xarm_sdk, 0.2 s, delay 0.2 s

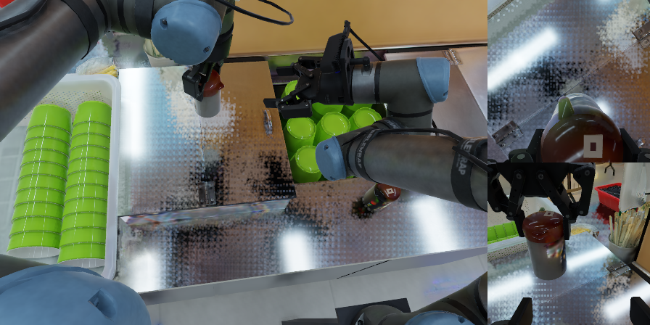R 524 -132 300, 40 79 -45, 89 -46 -1, 88. L 540 4 298, 5 7 -100, 81 -58 0, 66. Camera 91 22 855, 42 -12 -90, -13 -99 7
right.set_servo_cartesian([524.0, -132.2, 300.2, -178.8, -62.9, 61.8])
right.set_gripper_position(850)
left.set_servo_cartesian([540.2, 3.9, 298.1, 179.8, -4.9, 54.4])
left.set_gripper_position(638)

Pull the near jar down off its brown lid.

right.set_servo_cartesian([529.2, -123.8, 292.1, -179.7, -64.0, 64.6])
left.set_servo_cartesian([566.3, -49.5, 295.0, 179.9, -4.9, 55.8])
left.set_gripper_position(252)
